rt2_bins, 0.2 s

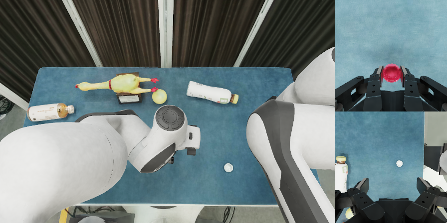R 328 -256 306, -2 -1 -100, -100 -2 2, 85. L 322 -4 75, 1 -2 -100, -100 -1 -1, 29. Camera 128 -11 887, 39 4 -92, 9 -100 0

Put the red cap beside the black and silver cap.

0 128 128 128 128 128 128 0 141 143 128 127 129 127 255
